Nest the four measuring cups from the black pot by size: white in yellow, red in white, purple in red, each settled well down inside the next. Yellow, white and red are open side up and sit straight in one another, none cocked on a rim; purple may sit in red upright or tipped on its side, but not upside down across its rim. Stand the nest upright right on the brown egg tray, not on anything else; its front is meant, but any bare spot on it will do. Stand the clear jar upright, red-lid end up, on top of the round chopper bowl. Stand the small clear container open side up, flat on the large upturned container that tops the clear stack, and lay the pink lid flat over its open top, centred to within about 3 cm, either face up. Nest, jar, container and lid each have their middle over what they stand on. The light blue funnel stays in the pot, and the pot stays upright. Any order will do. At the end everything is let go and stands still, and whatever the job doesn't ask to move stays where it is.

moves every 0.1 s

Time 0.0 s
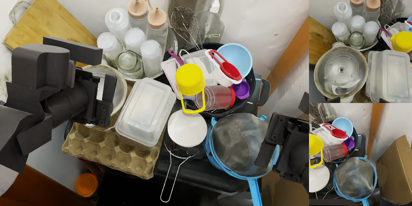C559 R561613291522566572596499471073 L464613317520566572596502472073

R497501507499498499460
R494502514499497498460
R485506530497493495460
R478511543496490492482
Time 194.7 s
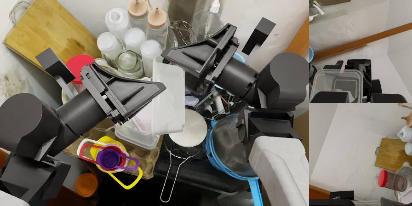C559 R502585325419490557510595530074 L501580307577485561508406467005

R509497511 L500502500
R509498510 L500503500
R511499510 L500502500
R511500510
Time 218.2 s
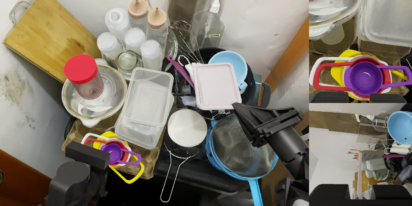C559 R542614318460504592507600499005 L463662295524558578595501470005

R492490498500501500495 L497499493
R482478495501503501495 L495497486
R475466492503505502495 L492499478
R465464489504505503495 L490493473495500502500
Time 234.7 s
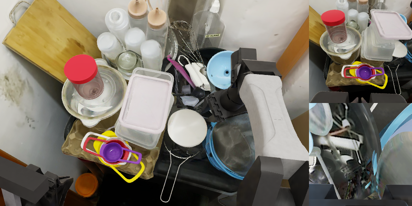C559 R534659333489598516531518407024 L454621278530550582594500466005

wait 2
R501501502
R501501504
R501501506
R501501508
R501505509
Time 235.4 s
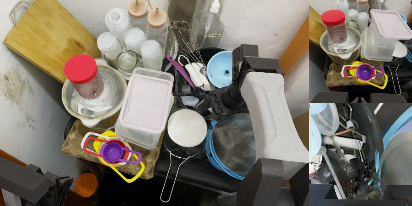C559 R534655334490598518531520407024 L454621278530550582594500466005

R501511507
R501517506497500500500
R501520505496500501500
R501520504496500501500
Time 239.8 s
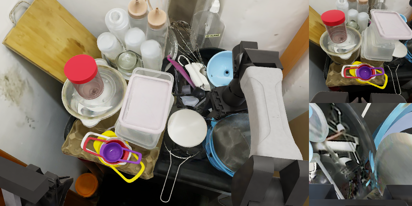C559 R535656334490599508523510403024 L454621278530550582594500466005

hold
R499500499504500500500
R499500498507500499500
R499498498508500499500
R500488507512499498500
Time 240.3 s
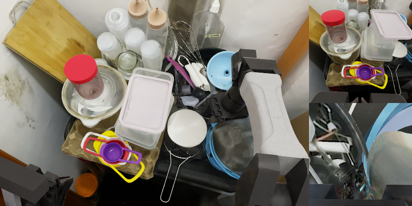C559 R535660331490599509522511403024 L454621278530550582594500466005

R499491507510499498500
R499494507508499499500
R498494506507499499500
R498495505505499499500
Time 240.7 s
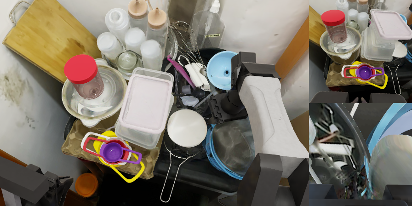C559 R536662332491599512522514403024 L454621278530550582594500466005

R498494503505499499500
R498493502504499499500
R498493502504499499500
R497492501504499500500
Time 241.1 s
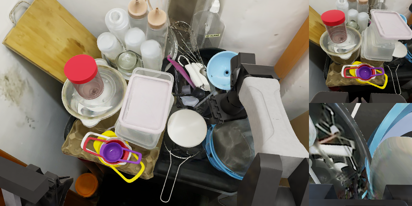C559 R536663333492599513522515404024 L454621278530550582594500466005

R497492501504499500500
R497492501503499500500
R497491501503499500500
R497491501
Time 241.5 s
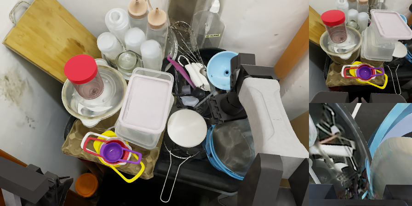C559 R536663333492599514522516404024 L454621278530550582594500466005

R497492501
R498492501
R499494501
R500496501
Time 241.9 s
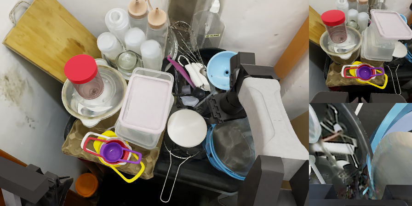C559 R535661333492598516523517404024 L454621278530550582594500466005

R500498501
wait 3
R500500502501500500500
R501500504502500500500
R501500506
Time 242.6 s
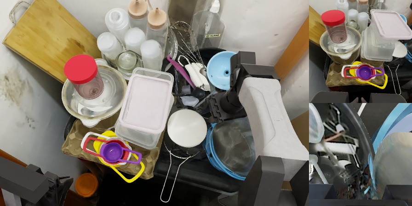C559 R535661333492598517523518404024 L454621278530550582594500466005

R502500507503500499500
R502500509504500499500
R502500511505500499500
R503499513506500499500
R503499514506500498500
R504499516507500498500
R504499518508500498500
R504499519509500498500
R504499520509500498500
R504499520509500498500
R504499520509500498500
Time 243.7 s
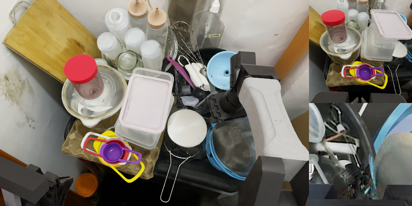C559 R535661333492598517524519405024 L454621278530550582594500466005

R504499520508500498500
R504499520508501498500
R504499520508501498500
R504499520508501498500
R504499520508500498500
R504499520508500498500
R500500500500500500500
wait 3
R501500502
R501500504502500499500
R502500506
R502500508503500499500
R502500509504500499500
R502500511505500499500
R502499513506500498500
R502499515506500498500
R503499517507500498500
R503499518508500498500
R503499520509500498500
R503499522509500497500
R504499523510500497500
R504499523510500497500
R504499523510500497500
R504499523510500497500
R504499523510500497500
R504499523510500497500
R504499523510500497500
R504499523510500498500
R504499523510500498500
R504499523510500498500
R504497524510500498500
R504495526510501498500
R505495527510501498500
R505494529510501498500
R505494530510501498500
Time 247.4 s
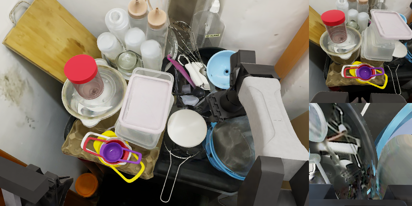C559 R535660335493598519525520405025 L454621278530550582594500466005

R505495529509501498500
R505496527508501499500
R505498525507501499500
R505498523507501499500
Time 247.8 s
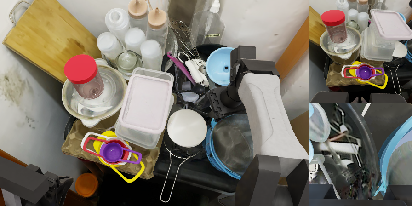C559 R536659338493598520525521406025 L454621278530550582594500466005

R505498521506501499500
R504499519506501499500
R504499519507501499500
R504499519507501499500
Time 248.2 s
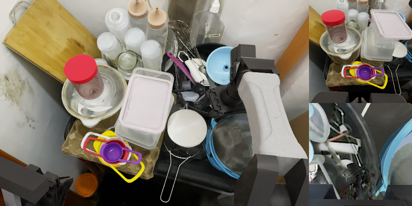C559 R536659338493598520525521405025 L454621278530550582594500466005

R504499519507501499500
R504499519507501499500
R504499519507501499500
R504499519507501499500
R504499519507501499500
R503499514506501499500 L500500500500500500540
R503499510504501499500 L500500500500500500540
R502498504502500499500 L500500500500500500540
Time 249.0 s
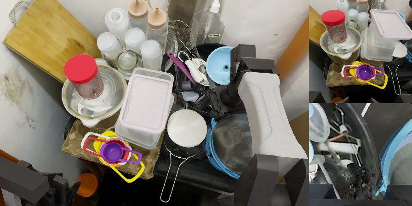C559 R536659338493598520525521405025 L454621278530550582594500466046

R501498499500500499500 L500500500500500500534
R500491498 L500500500500500500520
R500483497 L500500500500500500506
R500473496
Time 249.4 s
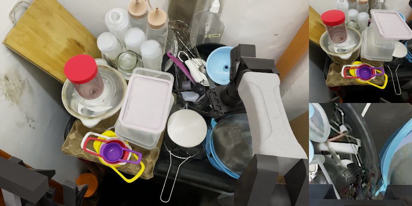C559 R536658338494598520525521406025 L454621278530550582594500466074

R500465495
R499457489500500500540
R499454482500499500540
R498459467499491499537
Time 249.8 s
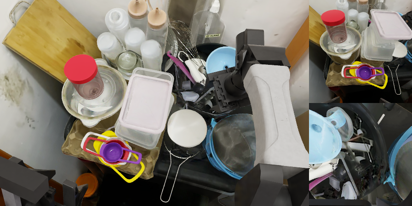C559 R537646341495596529527529408064 L454621278530550582594500466074

R498463459501484498515
R499468458505475496500
R500474463510469495500
R500478470514464494500
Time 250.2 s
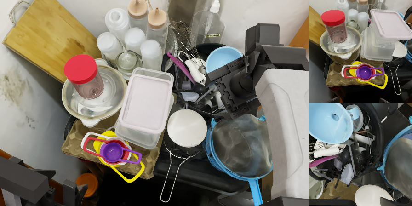C559 R535634332493592538548537420073 L454621278530550582594500466074

R502480473516461494500
R503480475517460493500
R503479475518460493500
R501480473518459493500
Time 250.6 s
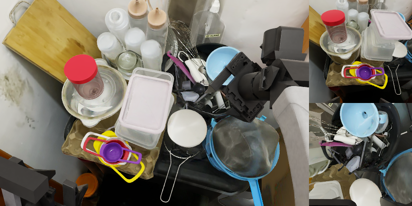C559 R537625327483583553575546453073 L454621278530550582594500466074

R500480472518459493500
R499483473515462494500
R499487474513466495500
R497494477508473497500
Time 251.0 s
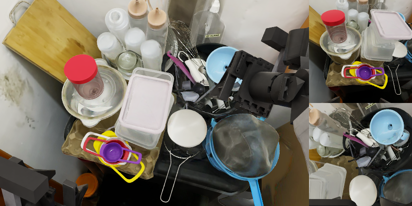C559 R538617323470573562589545491073 L454621278530550582594500466074

R496501478503480498500
R496506481499487500500
R497508483496492501500
R498509484494496502500
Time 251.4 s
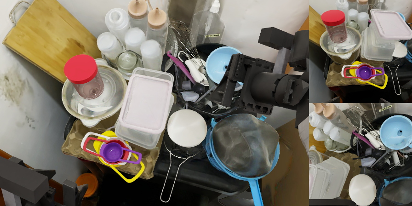C559 R537616322464569562590542506073 L454621278530550582594500466074

R499508484493498503500
R499508484493499503500
R499508484493499503500
R499509485493499503500
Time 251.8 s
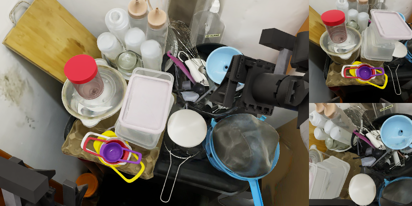C559 R537616321462569561590543507073 L454621278530550582594500466074

R497507486493499502500
R497505489495500501500
R498502493497500501500
R499501497
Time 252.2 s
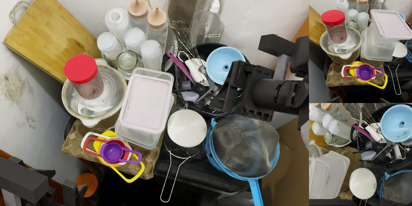C559 R537618318461572557589545505073 L454621278530550582594500466074

hold
hold
hold
hold
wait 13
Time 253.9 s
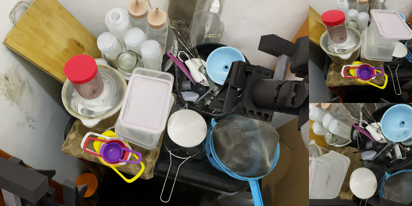C559 R537618318461572557589545505073 L454621278530550582594500466074

hold
hold
hold
hold
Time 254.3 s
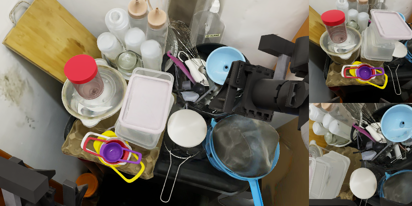C559 R537618318461572558589545505073 L454621278530550582594500466074

hold
hold
hold
hold
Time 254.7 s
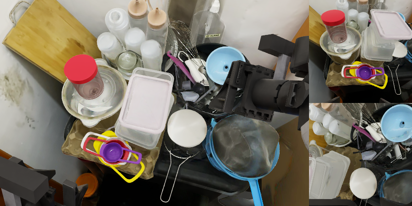C559 R537618318461572558589545505073 L454621278530550582594500466074

done
